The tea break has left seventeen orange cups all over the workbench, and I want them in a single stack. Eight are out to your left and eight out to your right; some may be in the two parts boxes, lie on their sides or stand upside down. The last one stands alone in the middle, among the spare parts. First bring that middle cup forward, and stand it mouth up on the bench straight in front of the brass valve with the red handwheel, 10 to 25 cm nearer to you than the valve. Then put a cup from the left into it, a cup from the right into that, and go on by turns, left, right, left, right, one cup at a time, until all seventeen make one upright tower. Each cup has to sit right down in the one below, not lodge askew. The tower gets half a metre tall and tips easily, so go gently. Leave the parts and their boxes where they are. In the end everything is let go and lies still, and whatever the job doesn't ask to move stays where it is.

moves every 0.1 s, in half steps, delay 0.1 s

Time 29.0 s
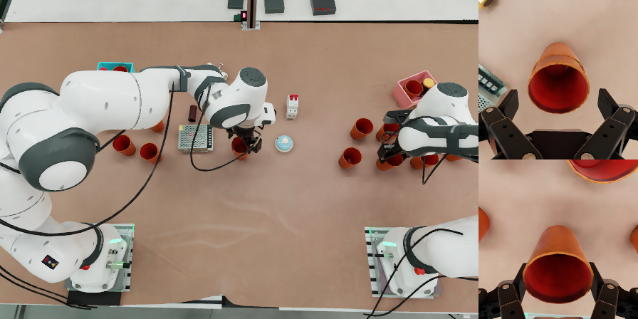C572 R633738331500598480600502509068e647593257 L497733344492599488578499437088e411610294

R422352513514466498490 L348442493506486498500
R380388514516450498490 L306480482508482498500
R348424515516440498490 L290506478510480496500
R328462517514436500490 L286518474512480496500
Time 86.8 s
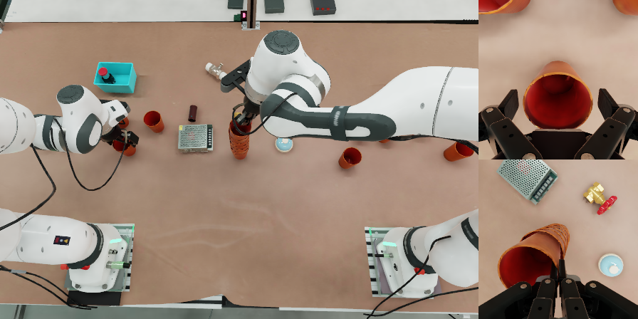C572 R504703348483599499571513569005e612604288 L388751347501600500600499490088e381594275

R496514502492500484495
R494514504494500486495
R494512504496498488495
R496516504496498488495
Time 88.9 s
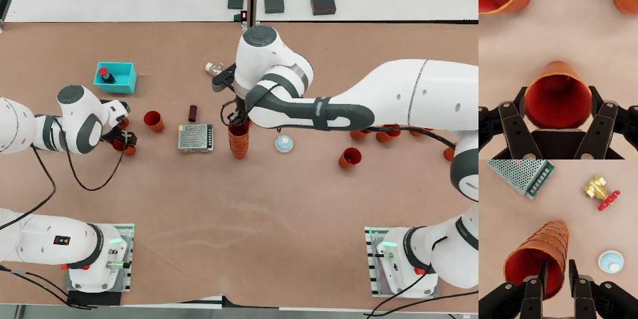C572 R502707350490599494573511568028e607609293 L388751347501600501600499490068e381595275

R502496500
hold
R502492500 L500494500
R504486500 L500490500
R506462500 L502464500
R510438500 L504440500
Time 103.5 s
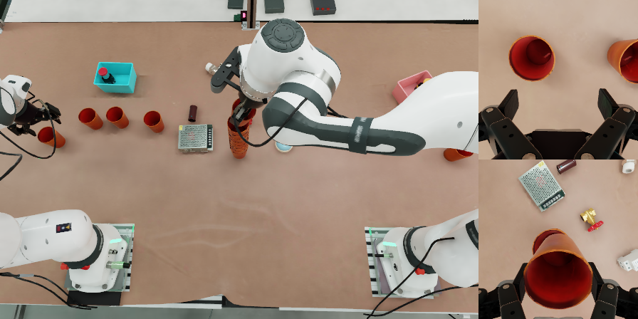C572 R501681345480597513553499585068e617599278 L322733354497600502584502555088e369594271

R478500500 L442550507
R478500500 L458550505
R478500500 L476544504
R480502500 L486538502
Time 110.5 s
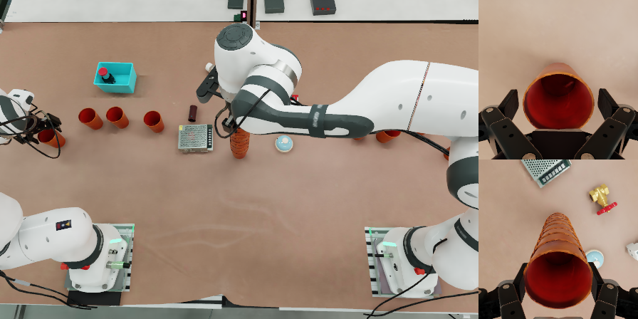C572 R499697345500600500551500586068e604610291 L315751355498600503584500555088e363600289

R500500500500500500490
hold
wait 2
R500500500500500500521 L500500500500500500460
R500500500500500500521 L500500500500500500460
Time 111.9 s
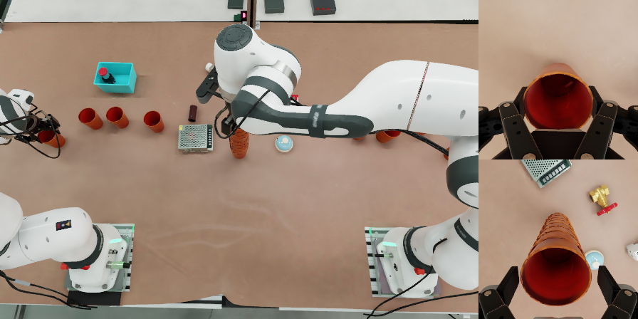C572 R499697345500600500551500586088e604610291 L315751355498600503584500555068e363600288

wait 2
R498496498 L500494500
R500490500 L500488500
R500466500 L504460500
R498442500 L508434500
R524418504500506500500 L546402497502512500490
R548406507500510502500 L582378492502522500490
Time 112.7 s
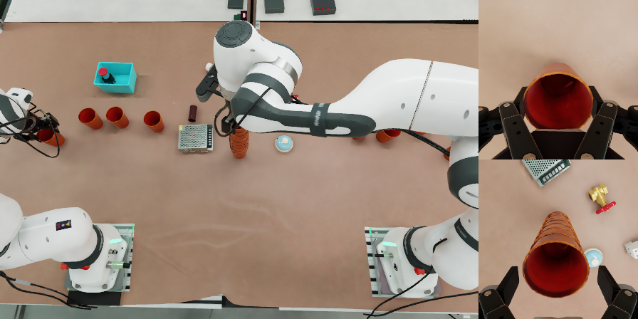C572 R499692345501600501551499586088e606608290 L316747356498600505584499554068e365598284

R596442512500522502500 L628372484504532500490
R636484513498530504500 L662376477506538500490
R666532507496536504500 L679386469506540500490
R682560507498540504500 L683394465506540502490
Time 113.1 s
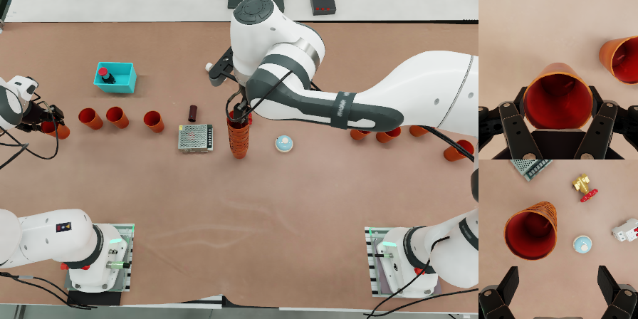C572 R514684349502600501560498580088e613603285 L336731357502600508593495537068e372594266

R686572508500542504500 L677400465506540504490
R684572506500542506500 L673402467508540504490
R678568503502542508500 L669404469508540504490
R672564503502542510500 L669404471508538504490
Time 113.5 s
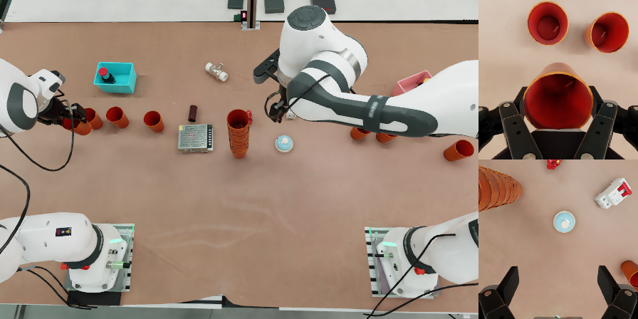C572 R542696352504600499575497566088e625596276 L363718355504599511599494513068e377593246

R670560505504542510500 L671404475508538502490
R666558507504542510500 L674404477508536500490
R664558509504542510500 L676406477508536498490
R662556511504544510500 L674404479508536498490
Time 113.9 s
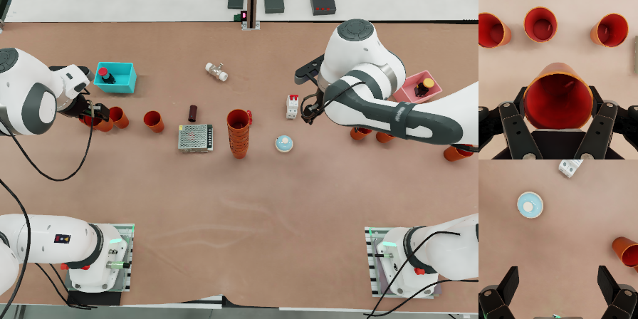C572 R572708355505600498588497548088e633593267 L393704352507599515599495487068e376597231

R660556511504544510500 L674402483508536498490
R658556513506542510500 L674398487506536498490
R654554515506542510500 L676398489506536498490
R654554515506542510500 L676398489504538498490
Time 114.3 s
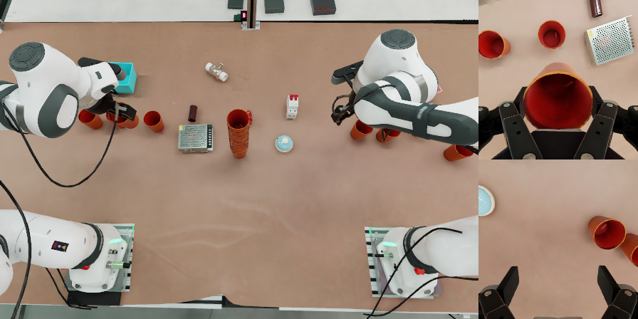C572 R595717357504600497595497531088e636593264 L416693350511598518595495468068e374598227

R650552517506540508500 L676400489504538498490
R648550521508538508500 L678402491502538500490
R634546521508532506500 L680408495502540500490
R624546522508528506500 L684412502500540500490
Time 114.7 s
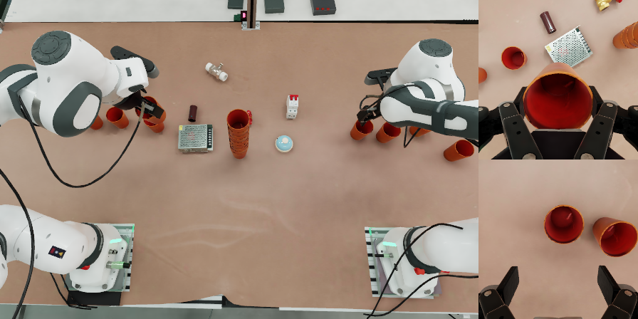C572 R619726359502600497599498510088e639593264 L441679347516596521586497448068e373597230

R606548524506522504500 L686424504500542500490
R594550526506516502500 L686432506498542500490
R576554525504508502500 L678450505498540500490
R562556525 L670462505498536502490
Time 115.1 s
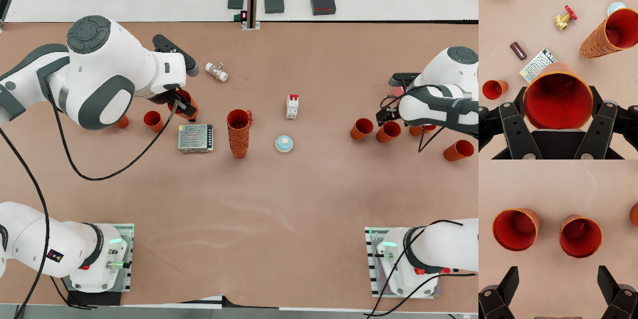C572 R636733360501600498600499499088e641593268 L471668345522595521571499429068e378594240

R546556525 L652478507498530502490
R534554523 L638488511500526504490
R522546520 L612502514500518504490
R514540520 L594514520502510504490
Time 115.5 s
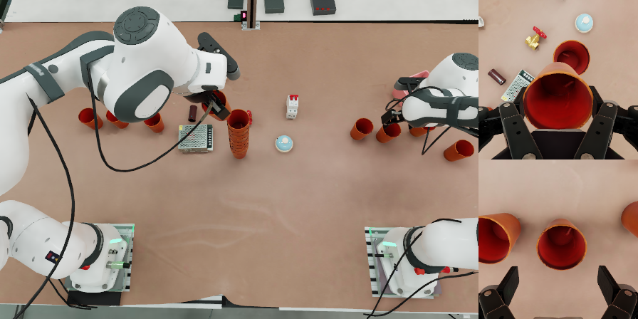C572 R640739360500600498600500498088e642594273 L489667343525595516561497421068e383593250

R510528518 L566524523502502504490
R508520518506498500500 L548532523504498506490
R508512518506498500500 L528530523504496506490
R508508518506498500500 L518524520504494504490
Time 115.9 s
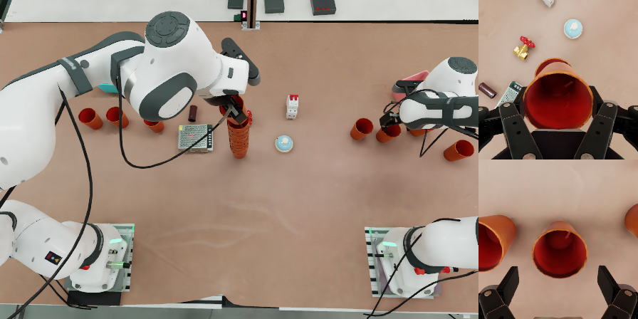C572 R640742361500600498600500498088e642595276 L497673343526595515558497418068e388593256

R508506516 L510512520504492504490
R508506516 L506506518506492504490
R508506516 L502502516506492504490
R508506512 L502500516506492504490
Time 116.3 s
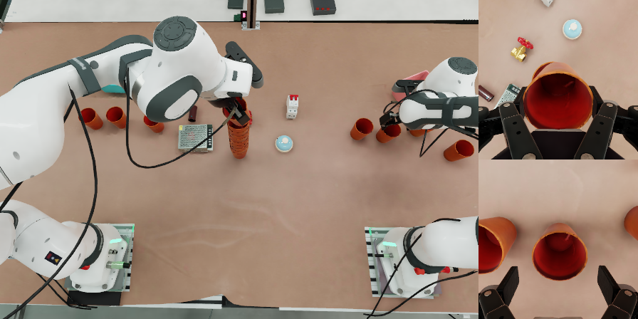C572 R640742362500600499600500498088e642595277 L498675344526595514557496418068e389593258

R506506508 L502500514506492504490
R502504504 L500500514506492504490
L500500514504492506490
R496498502 L500500514504492506490
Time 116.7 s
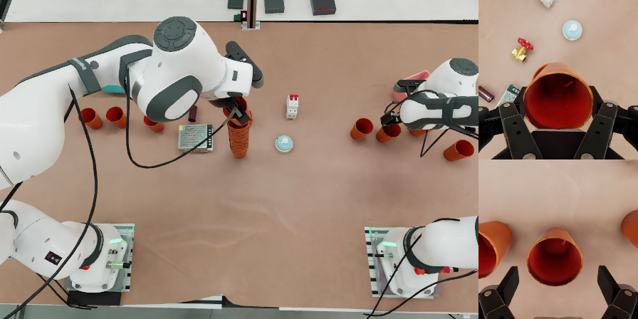C572 R641743362500600500600500499088e642595278 L498675344526595515558498419068e389593259

R496498502 L502500512504494504490
R496496502 L504498510
L504496510
L502494510
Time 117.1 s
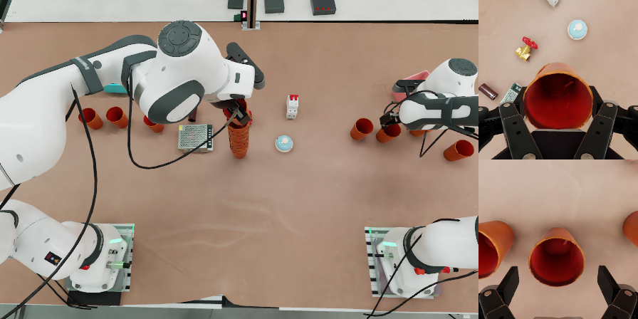C572 R641743362500600500600500500088e642595278 L498675345524596517560500420068e389593259

L502494508
L500498504
hold
L498500496
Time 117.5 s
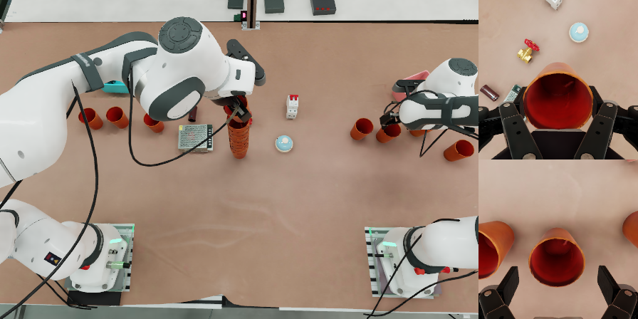C572 R641743363500600500600500499088e642595278 L498675346524595518560499420068e389593260

L498500496
L498500496
L496500498
L496500498
L496498498
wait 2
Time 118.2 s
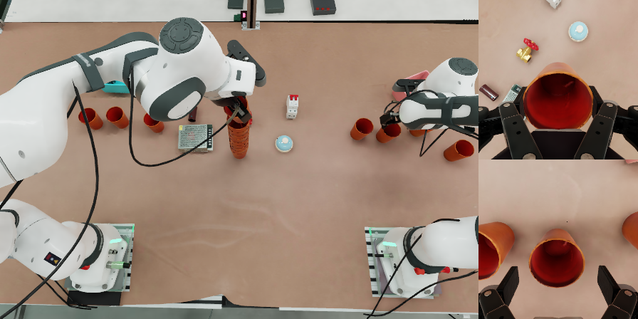C572 R641743363500600500600500499088e642595278 L498675345524596517560499420068e389593260

hold
R500504500 L496502502
R500510504502500500500 L494504502
R500512506 L494506504
R500518506 L494510502
R500524506 L494514500
R500526506 L494514500
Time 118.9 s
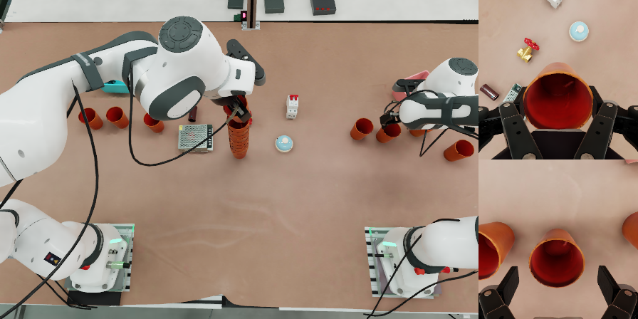C572 R641743363500600500600500499088e642595278 L498675346524596517560499420068e389593260

R500532506 L494518498
R500534504 L494522498
R500532504 L494522498
R500532504 L494522498
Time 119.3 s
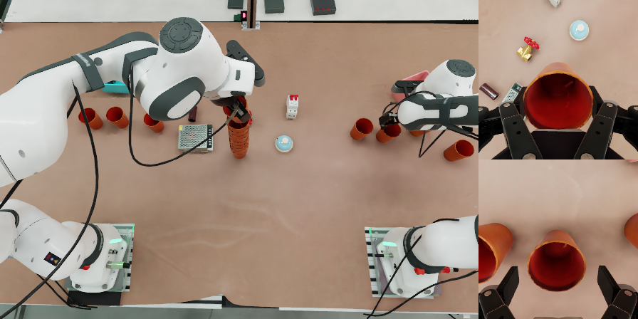C572 R641745363501600500600499500088e642596280 L497676346523596517560499420068e389593260

R500532506 L494522498
R500528506 L496520500
R500530506 L496522500
R498530506 L496522500
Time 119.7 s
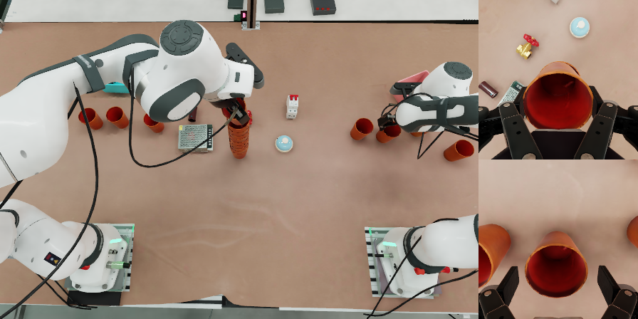C572 R641747363501600500600499500088e641596282 L497677345523596516560499420068e389593260

R498528506 L498520500
R498524504 L500522500500500502490
R498520504 L502524502496500506490
R498516504 L504526502494500508490
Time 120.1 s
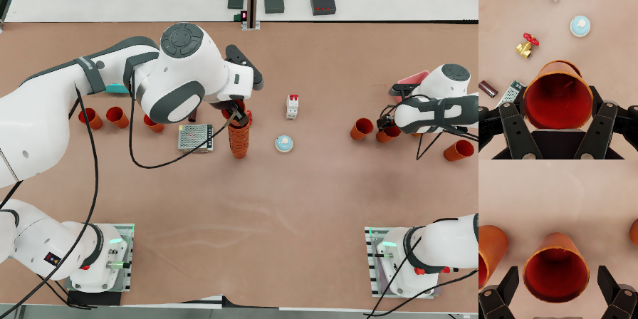C572 R641749363501600500600499500088e641597284 L496680345521597516560500420068e390593261

R498514502 L508526504492500510490
R498514502 L514524506490500510490
R498514500500500502500 L518520504492500510490
R498510496 L520522504490500510490
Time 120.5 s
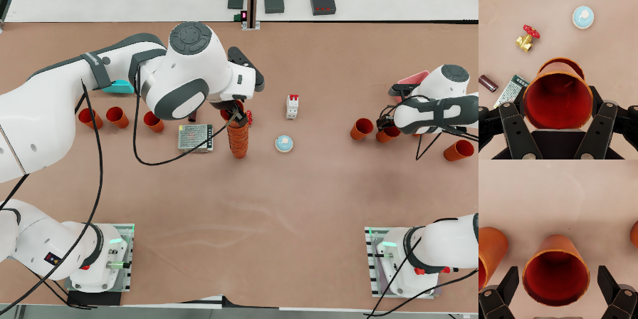C572 R641750363501600501600499500088e641597285 L495682345516598512560500420068e392594264

R498506494 L520522502490500512490
L518520502490500510490
L520520502490500510490
R498496498 L520520502490500510490
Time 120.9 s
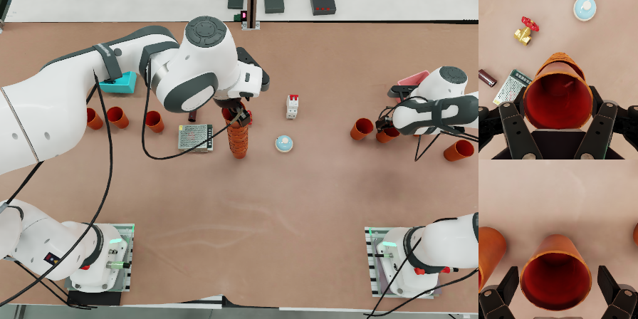C572 R641751363501600500600499499088e641598286 L496685346510599507561500420068e395595270

R498496498 L518518502492500510490
R498496498 L520518502492500508490
R498496498 L520518502494500506490
R500496498 L518518500494502506490
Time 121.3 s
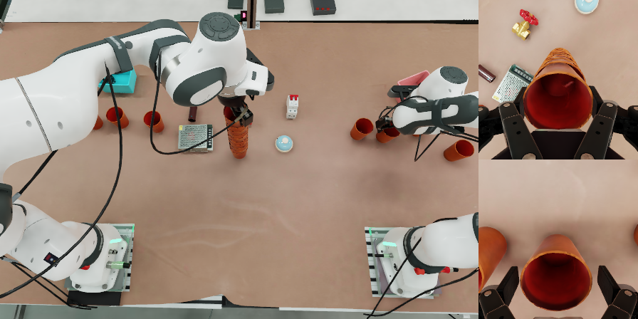C572 R641751363500600500600500499088e641598286 L497687347505600504561500421068e398597274

R500496498 L518518500494502506490
R500496498 L516518498496502504490
R500496498 L516520498
R500496498 L514520498
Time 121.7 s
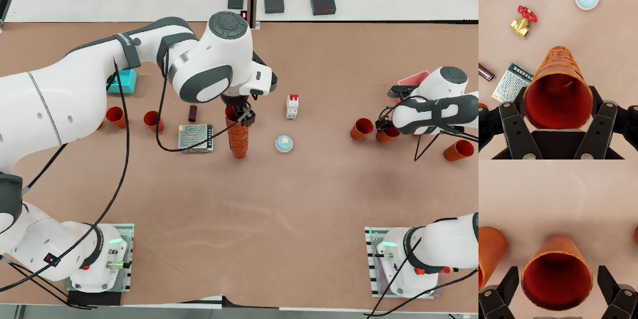C572 R641751363500600500600500500088e641598286 L497689347503600502560500420068e399598276

R502496498 L512520496
R502496498 L510522496
R502496498 L510524498
R502496498 L510528498
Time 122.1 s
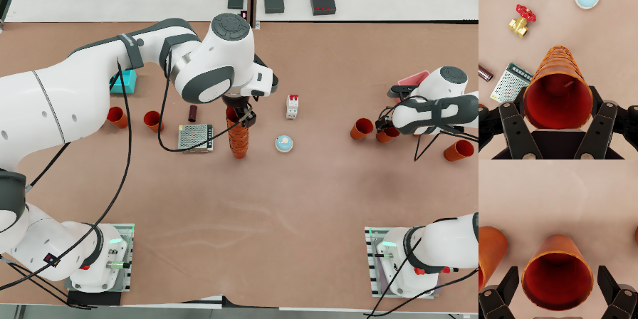C572 R641751363500600500600500500088e641598286 L498690347503600502560500420068e400598277

R500496498 L510534498
R500500500 L500500500
L500500500
hold
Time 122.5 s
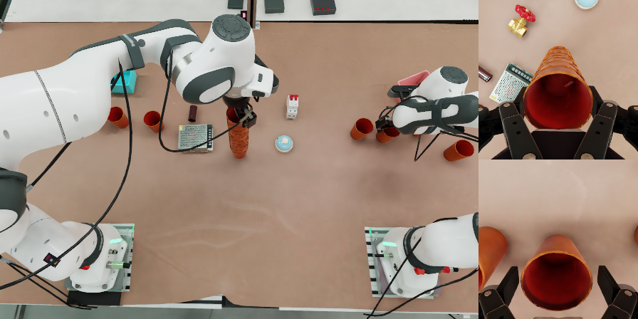C572 R641751363500600500600500499088e641598286 L498691347503600502560500420068e400598277

hold
R500500500500500500460 L500500500500500500520
R500500500500500500460 L500500500500500500520
R500500500500500500460 L500500500500500500520
R500500500500500500460 L500500500500500500514
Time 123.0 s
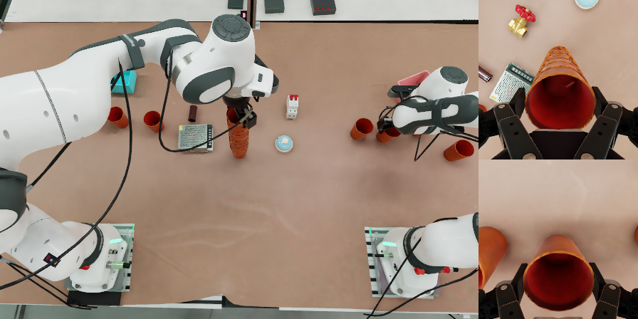C572 R641751363500600500600500500069e641598286 L498691347503600502560500420086e400598277

R502502498500500500460
R500500500500500500460
R500500500500500500460
hold
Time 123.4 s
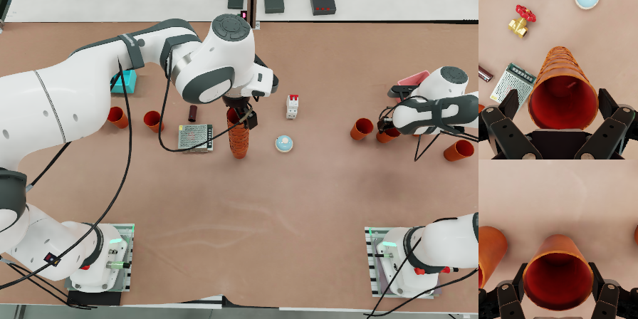C572 R641751363500600500600500500069e641597286 L498691347503600502560500420088e400598277

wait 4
R500494500 L500494500
R500488500 L500488500
R500464500 L498462500
R500438500 L498438498
R496396496 L476406504500494500500
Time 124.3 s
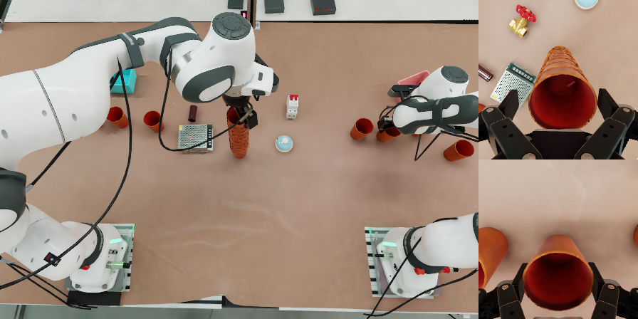C572 R641748363500600501600500500069e641596281 L498686347502600502560500420088e399598276

R492360494 L452382507500490500500
R464334491500490500490 L400398518500478498500
R438320491504482500490 L359422525498470498500
R400334486506472502490 L331472527496464496500
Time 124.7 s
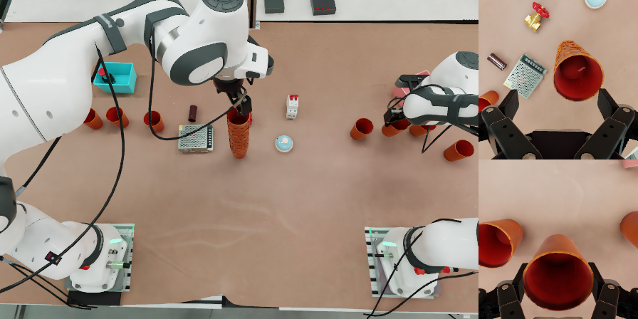C572 R637730363499600501600501503069e642593267 L488673352500600504567503425088e396596273

R374352482508468502490 L320514523494462494500
R352376479506466504490 L322556515494464492500
R342392479506464504490 L330582513496464490500
R338402481504464504490 L342598511496466490500
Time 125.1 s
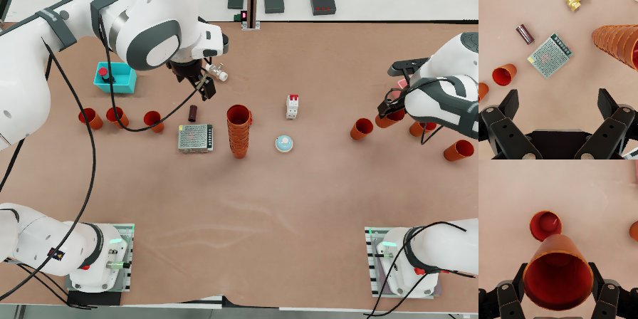C572 R614708359496600507597502523069e642593249 L457678360496600502582504443088e388593264

R338404483504464504490 L348606511498466488500
R338402485504466504490 L354608511498466488500
R336400485504466504490 L356606513500464488500
R336400485504466504490 L356604513500464488500
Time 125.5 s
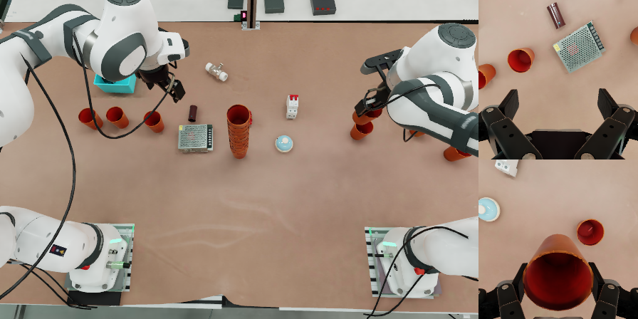C572 R589695356492599511591503540069e642593245 L433695365496600501591504459088e384593262

R336400485504466504490 L358600515500462488500
R334400487504466504490 L358600517500462490500
R332402489502466504490 L358600521502462490500
R330406493502466504490 L363602525502462492500
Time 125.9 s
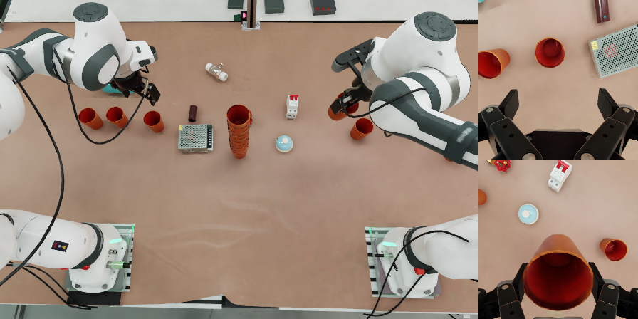C572 R569682352488598514584502554069e641593245 L412707369497600500597503474088e382593264

R326412497500464502490 L365604529502462494500
R322418501498464502490 L375602530500466494500
R318422503498464502490 L385600532500468496500
R318434507498466502490 L401592528500474498500
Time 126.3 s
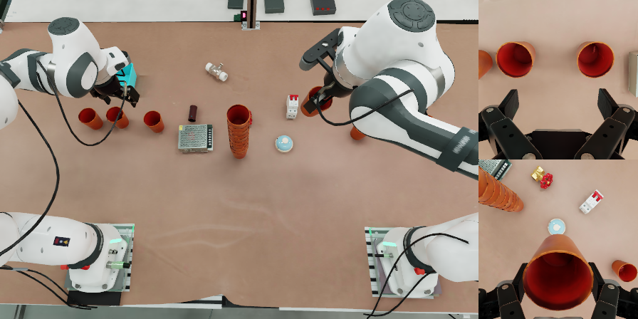C572 R544668347483597516572502569069e638593250 L392721373499600500600501492088e381594271

R320444509500468500490 L413586526502478498500
R332462513500470498490 L432576521502486498500
R340476515502472496490 L442568519502492500500
R356492517500478496490 L458558513
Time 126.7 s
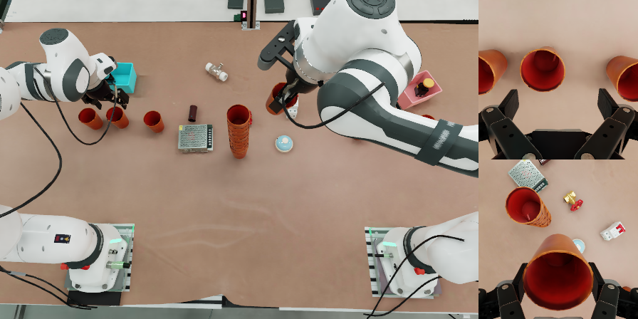C572 R520659343477596515559501581069e631593260 L381733376500600499600500502088e379596280

R370504520500484496490 L468552513
R390520520498492496490 L478542512
R408532522 L482536510
R432542523498504496490 L484524510
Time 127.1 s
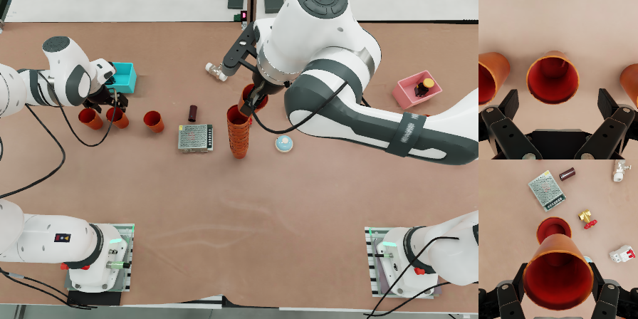C572 R503661342476596513550501587069e623596271 L378741376500600499600500504088e379598286

R450546525498508496490 L484518510
R465542527500508496490 L484510510
R473536527502508498490 L484506508
R479528528502508498490 L486502508
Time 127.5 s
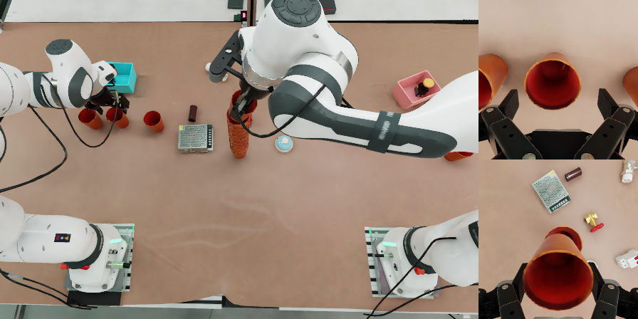C572 R500666341477597511550502587069e620597274 L378742376500600499600500504088e379598288

R482522526502508498490 L486502508504504500500
R484518526502508498490 L486502508504504500500
R484516526502508498490 L486502508
R484516526504508498490 L488504504
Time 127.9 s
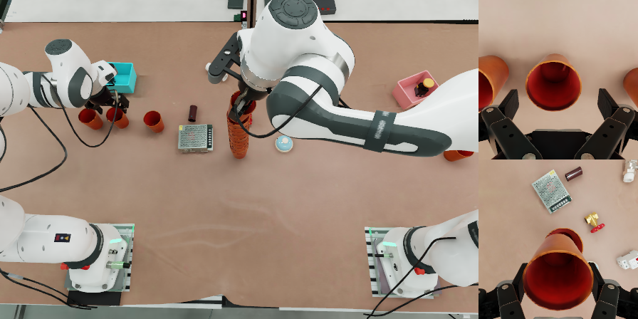C572 R500666342477597511550502587069e620597275 L377742377500600500600500503088e378599288

R484516526504508498490 L492504502
R484516524502508498490 L498504498
R484514520500506500490 L504502498
R486508516 L506500498
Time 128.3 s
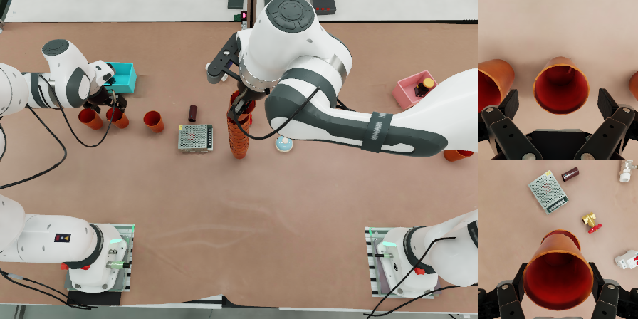C572 R499668343478597513552500585069e619598276 L376742378500600500600500502088e378599288

R490502512 L506500498
R496496508 L504500498
R500494502
R504494498
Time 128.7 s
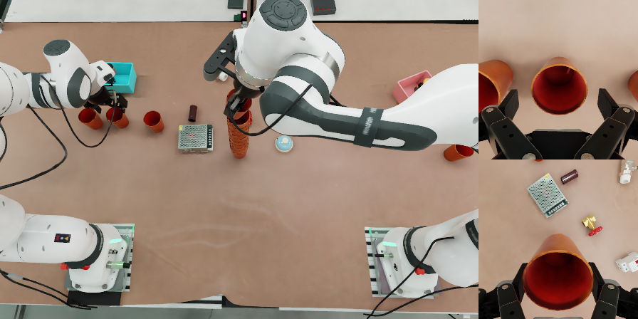C572 R497669345477597513553501585069e617599278 L376742378499600500600501502088e378599288

R506496496
R508498496
R510500496
R510500496
R510500496
R508500496
R508500496
R508500496
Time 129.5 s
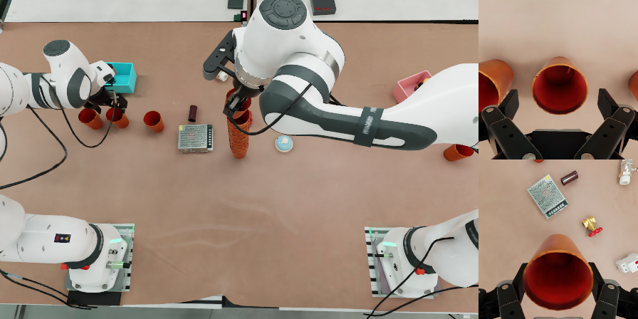C572 R497669345478597513553501585069e617599278 L376743377499600500600501502088e378599288

R506498496
R506498496
R506498498
R504500498
R504502498
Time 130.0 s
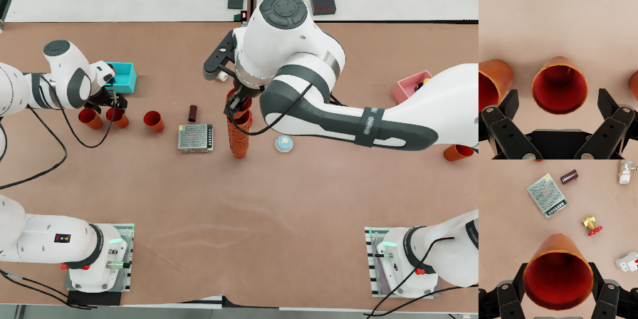C572 R497668345478597513553501585069e617599278 L376743377499600500600501502088e378599288

R504502498
hold
hold
hold
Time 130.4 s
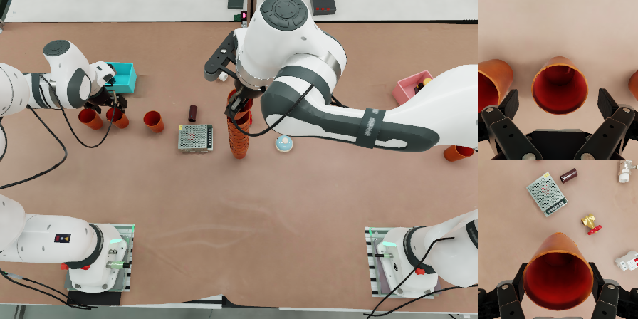C572 R498669345478597513553500585069e618599278 L376743377499600500600501502088e378599288

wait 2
R496502502 L502504502
R496502500 L502508504502500498500
R496502500 L502512506
R496506500 L500518504
R496508500 L500522502
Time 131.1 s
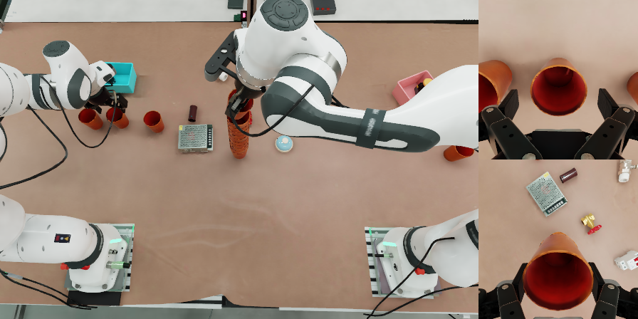C572 R498669345478597513553500585069e618598278 L377743378500600502600500503088e378599288

R496508500 L500522504
R496508502 L500526504
R496508502 L500528504
R494506502 L500526504
